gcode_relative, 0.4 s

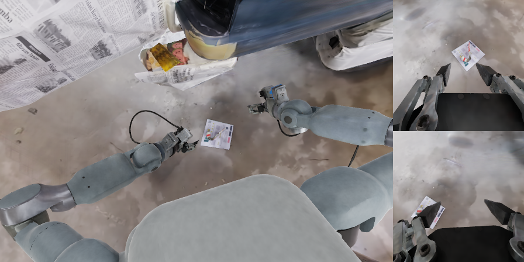R 392 -366 198, 50 2 -87, 5 -100 0, 101. L 339 -48 167, 25 -62 -75, -93 -37 0, 59. Camera 109 8 1191, 23 -7 -97, -30 -95 0

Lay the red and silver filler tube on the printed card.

M2
